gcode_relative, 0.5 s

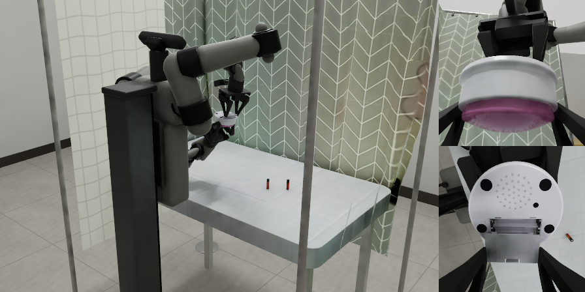R 307 -34 314, -3 15 -99, 97 -25 -6, 49. L 318 3 269, -4 -65 76, -100 8 2, 79. Camera -1063 -1126 824, 72 60 -34, 64 -77 0

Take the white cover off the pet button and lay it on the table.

T1 G91 G1 X0.1 Y-1.2 Z1.1 A0.1 B0.0 C0.3 S45.3
T2 G91 G1 X0.0 Y0.0 Z0.0 A0.0 B0.0 C0.0 S66.9
